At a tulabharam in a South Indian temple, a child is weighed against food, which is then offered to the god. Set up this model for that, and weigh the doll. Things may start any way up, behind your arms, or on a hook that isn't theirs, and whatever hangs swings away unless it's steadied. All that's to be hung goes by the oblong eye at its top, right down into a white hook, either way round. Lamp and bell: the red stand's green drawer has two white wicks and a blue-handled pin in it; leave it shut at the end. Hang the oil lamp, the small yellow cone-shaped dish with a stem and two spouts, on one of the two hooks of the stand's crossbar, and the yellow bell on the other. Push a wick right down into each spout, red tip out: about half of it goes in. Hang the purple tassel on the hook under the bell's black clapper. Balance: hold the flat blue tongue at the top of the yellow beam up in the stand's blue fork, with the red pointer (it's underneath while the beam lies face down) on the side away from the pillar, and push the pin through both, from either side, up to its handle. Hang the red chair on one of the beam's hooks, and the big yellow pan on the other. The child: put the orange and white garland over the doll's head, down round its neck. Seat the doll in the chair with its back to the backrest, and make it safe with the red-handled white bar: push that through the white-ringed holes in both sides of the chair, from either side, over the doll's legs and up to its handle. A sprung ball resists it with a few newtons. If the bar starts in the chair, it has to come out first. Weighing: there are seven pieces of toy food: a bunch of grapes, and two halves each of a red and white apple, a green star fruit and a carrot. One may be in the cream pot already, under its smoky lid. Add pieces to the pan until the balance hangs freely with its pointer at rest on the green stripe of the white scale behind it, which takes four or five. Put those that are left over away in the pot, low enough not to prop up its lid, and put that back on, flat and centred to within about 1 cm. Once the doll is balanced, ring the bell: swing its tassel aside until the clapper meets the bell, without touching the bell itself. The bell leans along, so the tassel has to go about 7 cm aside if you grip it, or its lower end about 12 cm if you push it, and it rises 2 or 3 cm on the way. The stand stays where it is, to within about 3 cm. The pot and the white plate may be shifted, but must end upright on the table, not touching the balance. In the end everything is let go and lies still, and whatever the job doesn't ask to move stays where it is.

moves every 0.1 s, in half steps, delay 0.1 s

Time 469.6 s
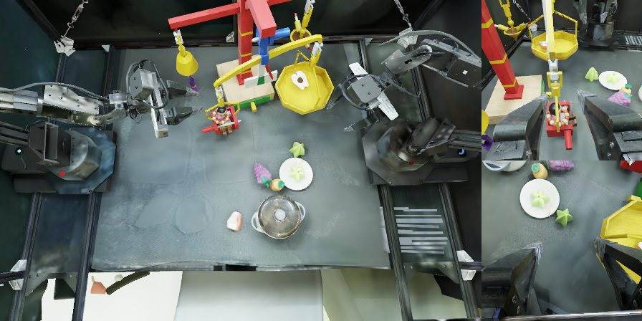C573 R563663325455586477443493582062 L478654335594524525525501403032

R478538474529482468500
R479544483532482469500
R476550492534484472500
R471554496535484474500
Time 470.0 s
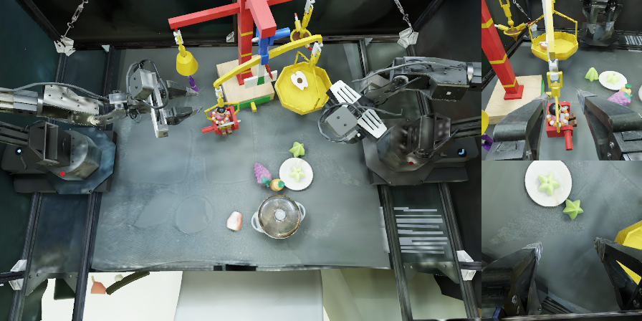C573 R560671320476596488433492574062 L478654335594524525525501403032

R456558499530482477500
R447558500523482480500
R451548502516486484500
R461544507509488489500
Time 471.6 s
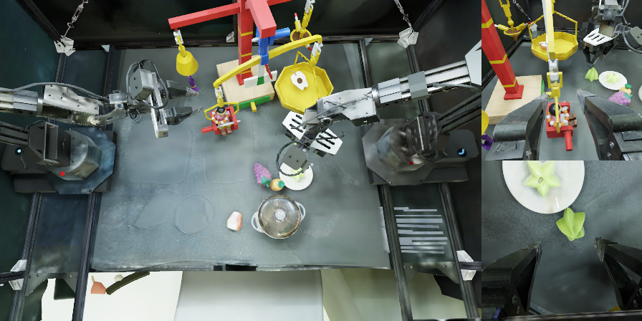C573 R549693320503600499417503556062 L478654335594524525525501403032

R490502510
R492500510
R491498508
R493498507
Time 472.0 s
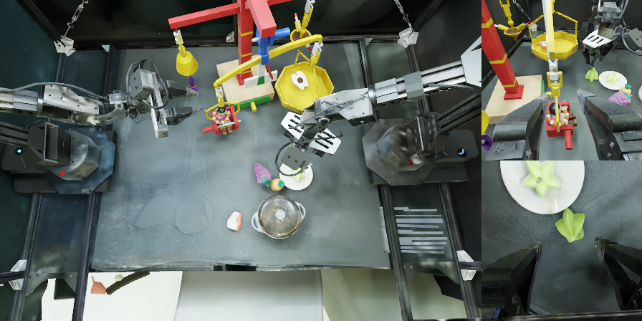C573 R549693321503600498417503556062 L478654335594524525525501403032

R496498508
R496498505
hold
hold
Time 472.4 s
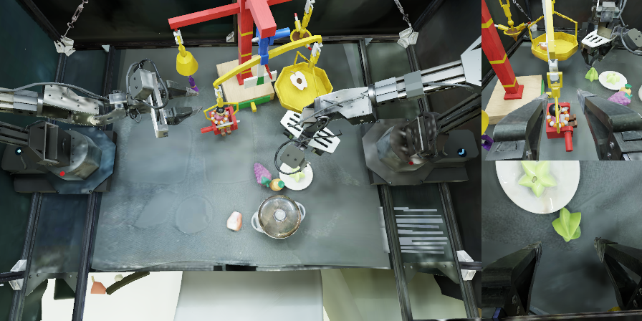C573 R548693322502600499417503556062 L478654335594524525525501403032

hold
hold
hold
hold
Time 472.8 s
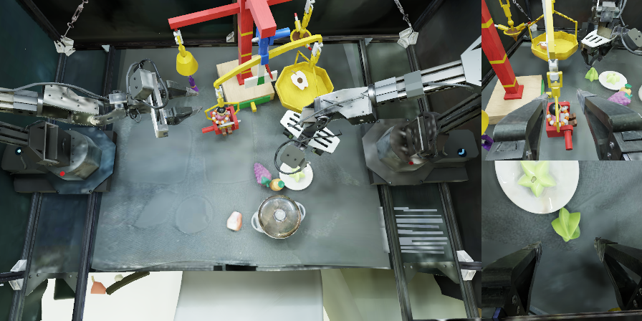C573 R548693322502600499417502556062 L478654335594524525525501403032

hold
R501514497
R502526499500498500500
R505540497
R512548497499496496500
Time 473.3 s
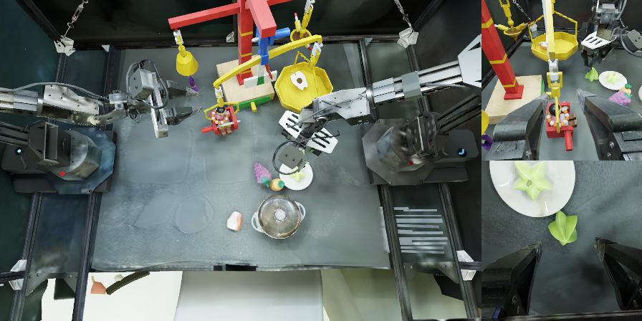C573 R546696322500600499417501556062 L478654335594524525525501403032

R514542495
R515538497
R515532497
R515530497
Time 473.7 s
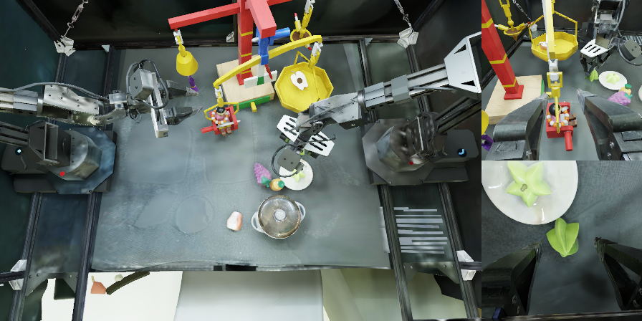C573 R546701322500600499416501555062 L478654335594524525525501403032

R517526496499498496500
R515520494
R517518496
R517518496
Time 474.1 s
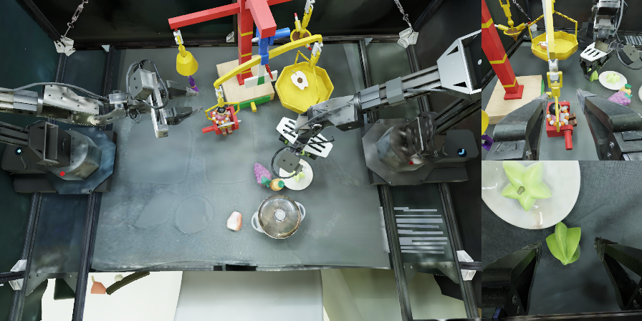C573 R546704322500600499416501554062 L478654335594524525525501403032

R515520497
R514520495499496496500
R517516496
R517512496
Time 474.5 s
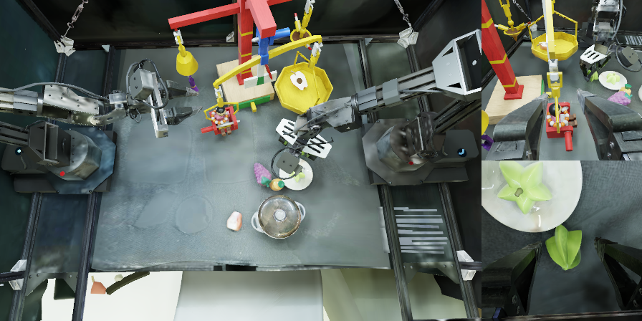C573 R546706322501600499415501553062 L478654335594524525525501403032

R517510496
R517508496
R517508496499500496460
R517508496499500496460
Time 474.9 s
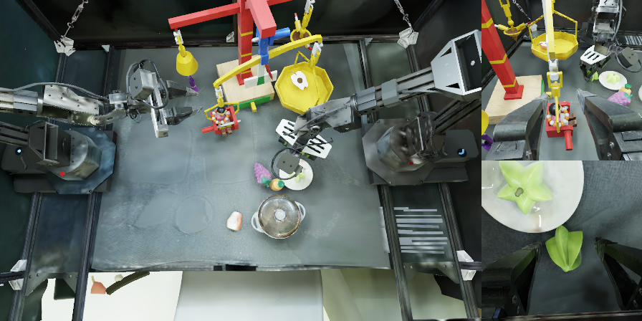C573 R547706322501600499415502553049 L478654335594524525525501403032

R512506497501500497460
R511506498501500497464
R509504499499500498465
R506502498499500498465
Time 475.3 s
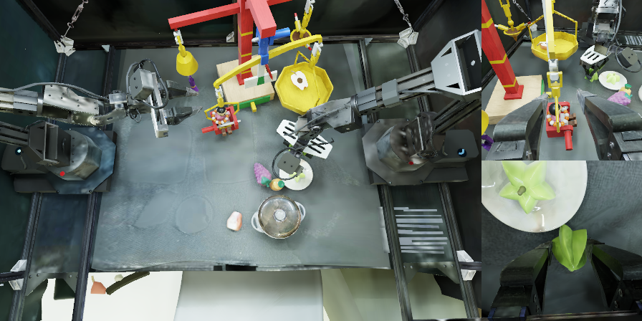C573 R547706322501600499415502553036 L478654335594524525525501403032

R508502497501500497465
R508502497
R506502498
R504502499
R506502498
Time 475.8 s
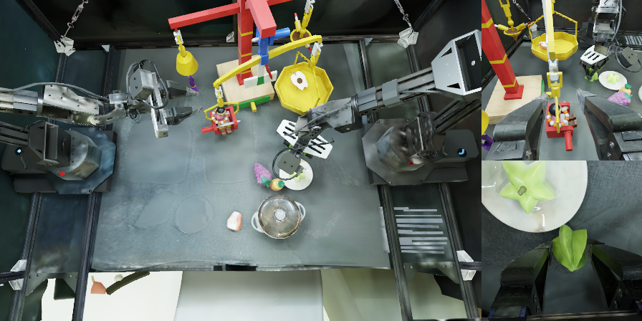C573 R547706322501600499415502553036 L478654335594524525525501403032

R506502498
R506502498
R506502498
R506502498
R506502498
R506502498
R504502499
R506502498
R506502498
R506504498
R506504498
R504502499
R506502498
R506504498
R503486498499500498490
R499468498498500501490
R496442501498502501490
R486418505499504503490
R478392510497514499490
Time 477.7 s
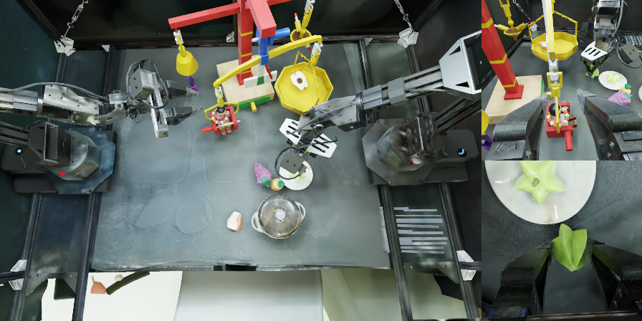C573 R550700321505600498416505554036 L478654335594524525525501403032

R477378513496522498490
R482366517492528496490
R487362516492530496490
R496360515491528494490
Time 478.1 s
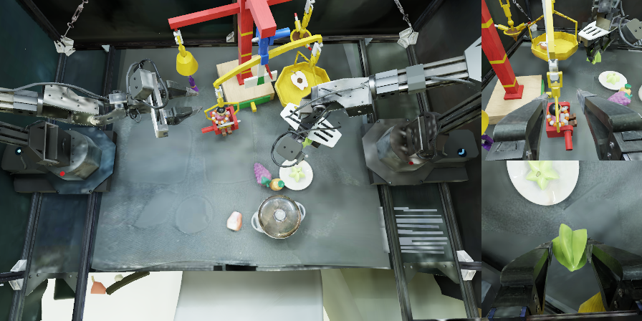C573 R549681323511599493425513565036 L478654335594524525525501403032

R503358515492526496490
R513360515492526496490
R518362519491526497490
R527366525489524498490
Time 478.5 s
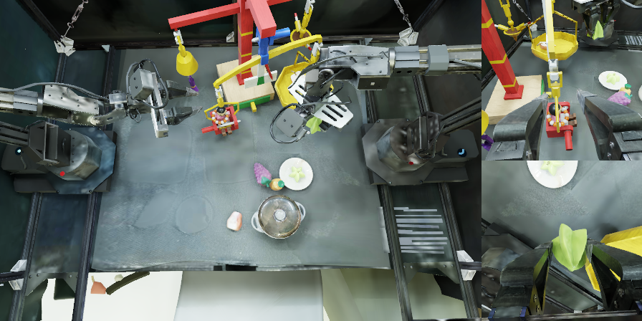C573 R553660325517598486437522575036 L478654335594524525525501403032

R533368531489522498490
R538374542487522502490
R542382551485522506490
R535428566485524520490
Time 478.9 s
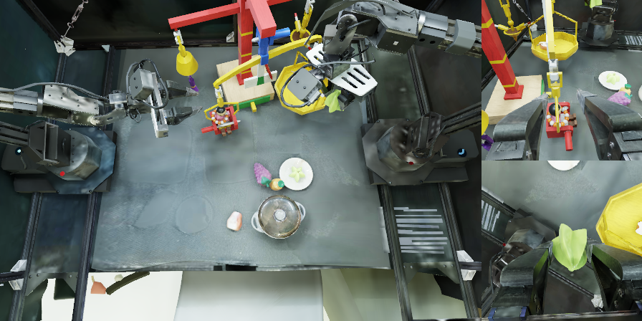C573 R560641331518595475449531580036 L478654335594524525525501403032

R525468575487524531490
R510516568496524537490
R499546556502522535490
R494544538506516530490
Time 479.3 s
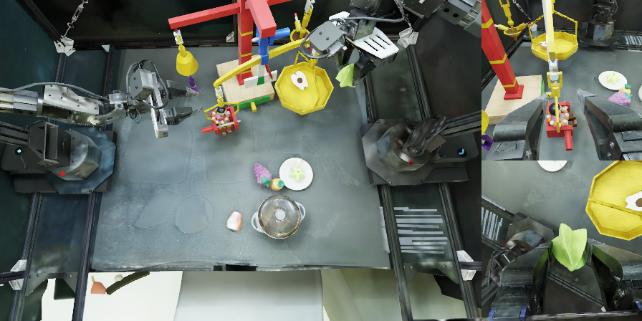C573 R564642342499595469455527585036 L478654335594524525525501403032

R492548534509516528490
R495556535511516527490
R495552532511516524490
R496544529512514521490
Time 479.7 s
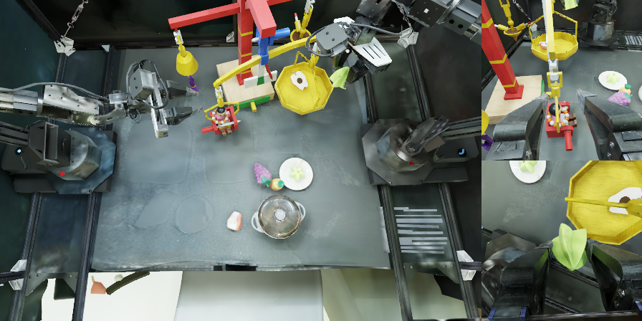C573 R564653347483595474459517590036 L478654335594524525525501403032

R498538526511514517490
R500530524510512515490
R499524520509510513490
R499510516507506510490
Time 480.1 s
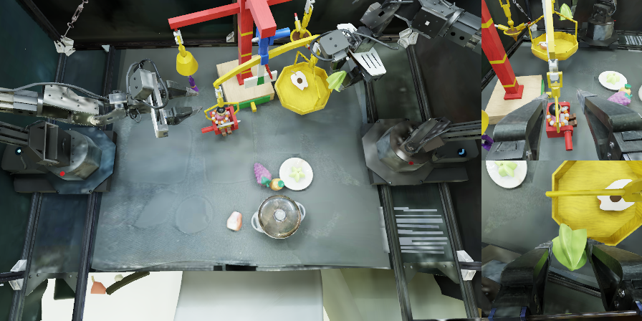C573 R565660350475595480464510593036 L478654335594524525525501403032

R497506514506506508490
R499506513506506508490
R499506513507506507490
R497504514506504505490
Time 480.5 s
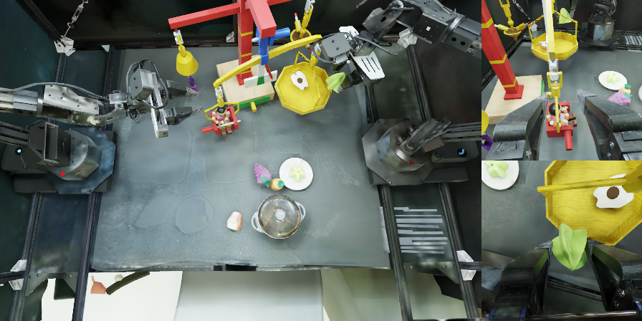C573 R565663351472594483466506594036 L478654335594524525525501403032

R498504511505504507490
R497504514505504507490
R497504514505506507490
R498502511503504505490
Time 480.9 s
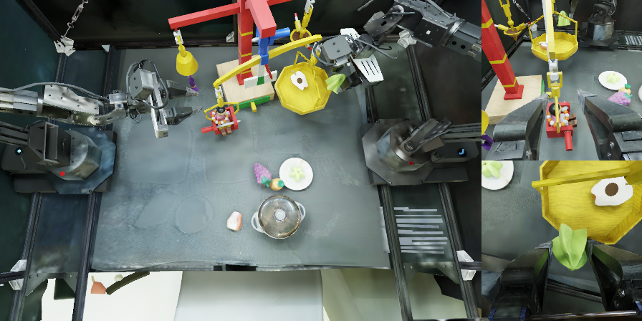C573 R565665352470594485467504594036 L478654335594524525525501403032

R497496509503504505490
R497494507
R497490509
R497492509
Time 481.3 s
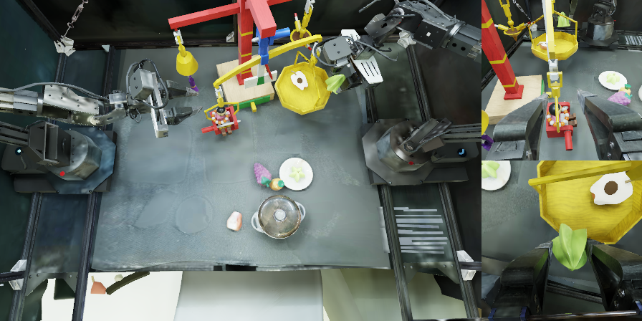C573 R566666352469594486468504595036 L478654335594524525525501403032

R496492508
R496492508
R495492506
R496494505
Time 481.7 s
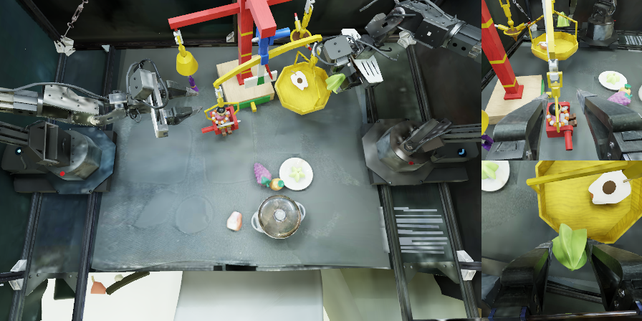C573 R565665353468594486469503595036 L478654335594524525525501403032

R496494505
R498496504
R498496504
hold
hold
